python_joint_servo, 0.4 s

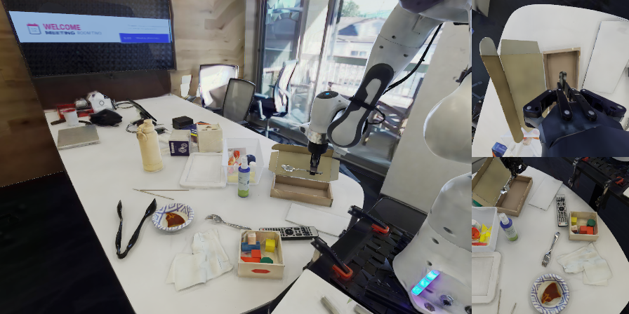R joints -49 37 12 -126 -60 165 -12, 467 -290 132, 8 -19 -98, -47 86 -20, 13. Camera 36 527 642, 67 -59 -46, -65 -76 2
arm.servo_j([-0.850, 0.646, 0.209, -2.200, -1.046, 2.888, -0.201])
arm.gripper.move(0.013)

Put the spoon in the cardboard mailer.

arm.servo_j([-0.878, 0.812, 0.192, -2.043, -1.098, 2.928, -0.298])
arm.gripper.move(0.000)
